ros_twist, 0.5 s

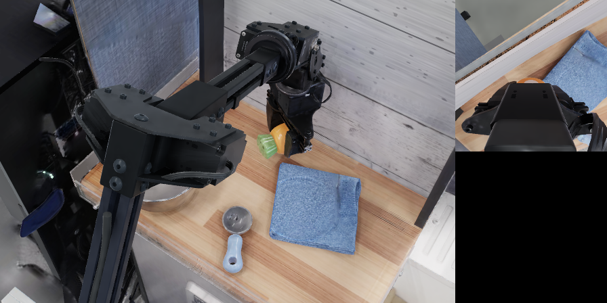R 414 57 52, 0 0 -100, -51 -86 0, 37. Camera 2 -150 625, 48 35 -80, 59 -81 0

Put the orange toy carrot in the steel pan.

twist: {linear: {x: -0.001, y: -0.001, z: 0.000}, angular: {x: 0.00, y: 0.00, z: 0.00}}
gripper: {position: 0.026}
